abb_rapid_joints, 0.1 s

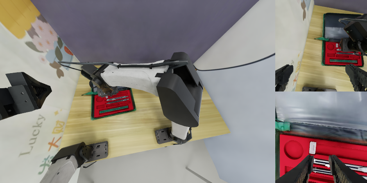R joints 51 119 90 -45 5 43, 299 113 63, 23 15 -96, 14 -98 -12, 24. L joints 5 52 85 -85 0 -1, 176 247 334, 61 6 -79, 10 -100 0, 81. Camera 53 13 518, 44 -17 -88, -18 -98 9
T_ROB_R: MoveAbsJ [50.6,118.9,89.7,-45.4,5.0,42.5], vmax, fine, tool0;
T_ROB_R: g_MoveTo 23.7;
T_ROB_L: MoveAbsJ [4.7,51.8,85.2,-85.4,-0.3,-0.8], vmax, fine, tool0;
T_ROB_L: g_MoveTo 81.2;

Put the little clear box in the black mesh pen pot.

T_ROB_R: MoveAbsJ [51.2,120.1,89.7,-42.1,4.0,45.7], vmax, fine, tool0;
T_ROB_R: g_MoveTo 24.8;
